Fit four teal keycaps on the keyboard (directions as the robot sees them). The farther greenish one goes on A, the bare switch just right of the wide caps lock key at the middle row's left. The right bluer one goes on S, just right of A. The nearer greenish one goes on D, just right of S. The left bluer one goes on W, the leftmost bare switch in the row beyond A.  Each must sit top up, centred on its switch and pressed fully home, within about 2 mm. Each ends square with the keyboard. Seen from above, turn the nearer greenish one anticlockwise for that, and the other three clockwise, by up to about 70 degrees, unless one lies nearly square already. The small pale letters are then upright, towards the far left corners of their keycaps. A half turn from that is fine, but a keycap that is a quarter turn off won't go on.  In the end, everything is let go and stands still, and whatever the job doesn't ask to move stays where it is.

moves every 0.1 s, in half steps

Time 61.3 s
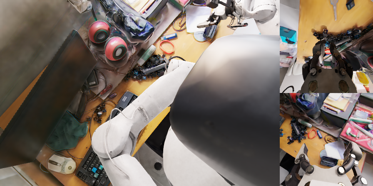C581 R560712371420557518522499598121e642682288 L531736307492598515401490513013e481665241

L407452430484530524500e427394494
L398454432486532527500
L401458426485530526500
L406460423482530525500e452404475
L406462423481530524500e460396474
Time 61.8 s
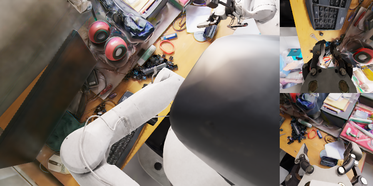C581 R560712371420557518522499598121e642682288 L507724286473596504414474545013e465640236

L398460429484530527500
L400464425482530525500
L404466421482530525500e478408458
L404466421484530524500e488400461
L401464424482530525500
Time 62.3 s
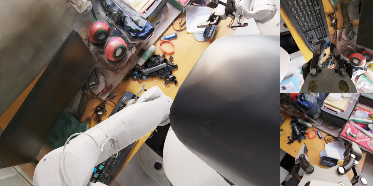C581 R560712371420557518522499598121e642682288 L482716267453588500438467571013e459619226

L416470435484524521500
L435478445487520516500e509430474
L458486462492512512500e518438490
L469486476495508510500
L487494490
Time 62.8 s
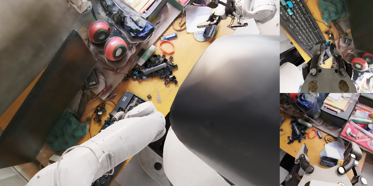C581 R560712371420557518522499598121e642682288 L470712257444583500451468581013e460606221

L495498497e506490500
Le507494505
hold
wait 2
L499502498e501500502
L495508497500498497500e502498499
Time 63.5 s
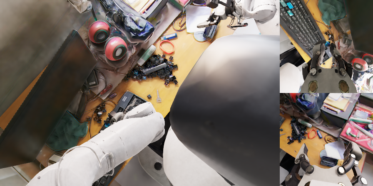C581 R560712371420557518522499598121e642682288 L470712256444583500452468581013e460605220

L489520493500500494500e499496496
L481528487499498493500e497496490
L475536479499498490500e497494487
L469542476502496487500e496490483
L466546469501496486500e496490480
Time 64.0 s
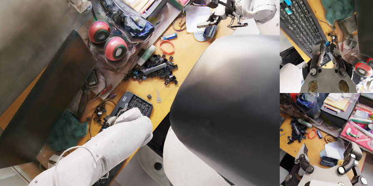C581 R560712371420557518522499598121e642682288 L466720253452587500448471581013e460603218

L464548460501496483500e495490478
L463548453502494480500e495488475
L462546446502490480500e495488473
L464542439503490479500e495488473
L467538433505488478500e495486470
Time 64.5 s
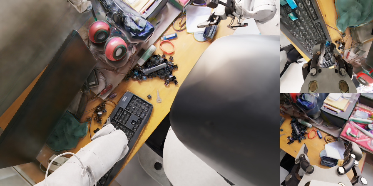C581 R560712371420557518522499598121e642682288 L459734240472596501439481577013e458600211

L471530428505486478500e497486469
L475524427506486476500e497486469
L479518423508486478500e498486470
L484510425508484478500e498488470
L490502427509482477500e500488469
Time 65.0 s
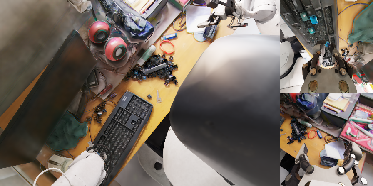C581 R560712371420557518522499598121e642682288 L456739223494600507427491567013e458597204

L491496434512482480500e501488470
L495492436510484481500e501490473
L499490443509484482500e501492476
L500488450508484485500e502492477
L501486457508486488500e502494480
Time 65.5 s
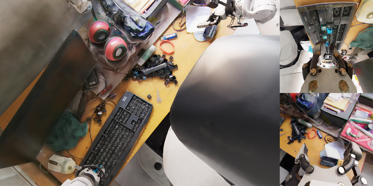C581 R560712371420557518522499598121e642682288 L456736210509598517417498556013e458595198

L501488467506490492500e501494483
L501490476505492493500e501496489
L501494486503494495500e500498494
L496498493e500498497
hold
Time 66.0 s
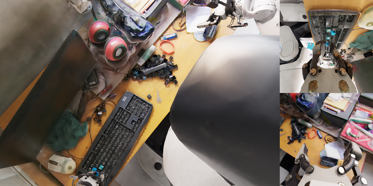C581 R560712371420557518522499598121e642682288 L457735206513597521414500552013e458595196

hold
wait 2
L500506500
L500512500
L500516503
L498516501
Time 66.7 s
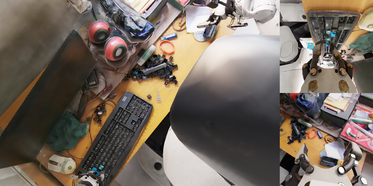C581 R560712371420557518522499598121e642682288 L456737206513597521414500552013e457596196

L498516501
L498512501
L498512501
L498514501
L498516501
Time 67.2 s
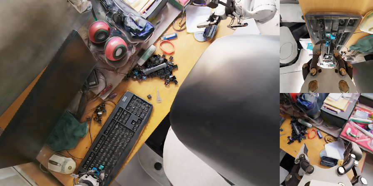C581 R560712371420557518522499598121e642682288 L456740206513597521414500552013e455599196

L498516501
L498516501
L501512502
L501512502
L500514500
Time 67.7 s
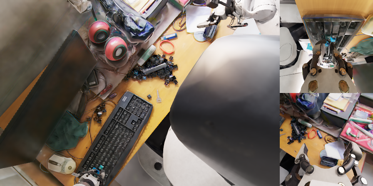C581 R560712371420557518522499598121e642682288 L456743206513597521414500552013e454602196

L500512500
L500510500
L498510501
L498510501
L500508500
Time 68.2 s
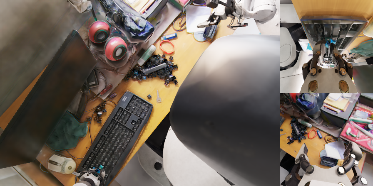C581 R560712371420557518522499598121e642682288 L456745206513597521414500552013e453605197

L499506498
L499506498
L499506498
L499506498
L499506498
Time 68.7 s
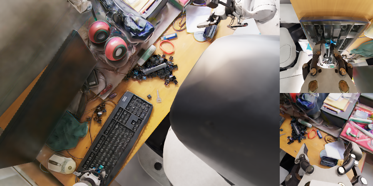C581 R560712371420557518522499598121e642682288 L456746206513597521414500552013e452606197

L499506498
L499506498
L499506498
L499506498
L497506497
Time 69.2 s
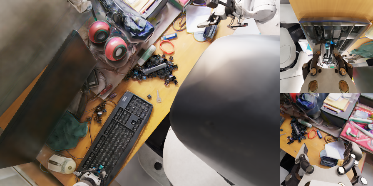C581 R560712371420557518522499598121e642682288 L456747206513597521414500552013e452607197

L500500500
hold
hold
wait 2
L500500500500500500514
hold
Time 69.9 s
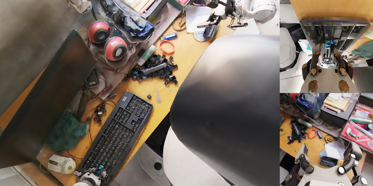C581 R560712371420557518522499598121e642682288 L457747206513597521414501551019e452607197

L498500501500500500496
L496500501501500502492
L497500500500500500495
hold
hold
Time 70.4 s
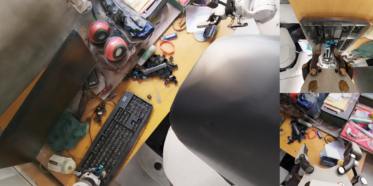C581 R560712371420557518522499598121e642682288 L456747206513597521414500551015e452606197

hold
L500496500
L500492500
L500484500
L501478502
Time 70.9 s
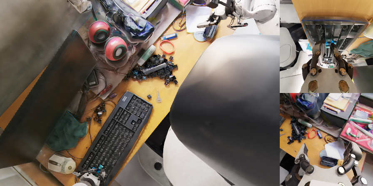C581 R560712371420557518522499598121e642682288 L456746206513597521414501551015e453605197

L503468503503500500520
L501460504503502500520
L505444512500502500512
L508432522
L512440529
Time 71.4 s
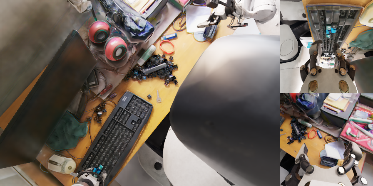C581 R560712371420557518522499598121e642682288 L458733209514597521414501552034e459593197

L512454529
L512472524
L508484519
L503492510
L501496504e502496490
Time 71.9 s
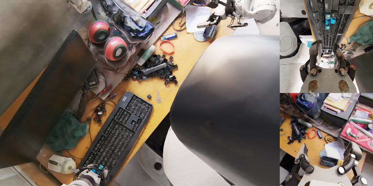C581 R560712371420557518522499598121e642682288 L459727212513597521415501552034e463588198

Le499498490
L501500504
hold
hold
hold
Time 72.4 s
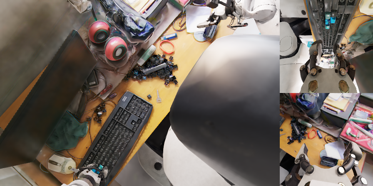C581 R560712371420557518522499598121e642682288 L460727213513597521415501552034e463588197

hold
hold
hold
hold
hold
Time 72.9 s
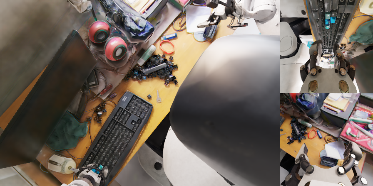C581 R560712371420557518522499598121e642682288 L460727213513597521415501552034e463588197

hold
hold
hold
hold
hold
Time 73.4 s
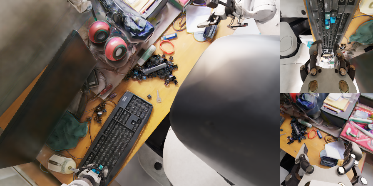C581 R560712371420557518522499598121e642682288 L460727213513597521415501552034e463588197

done
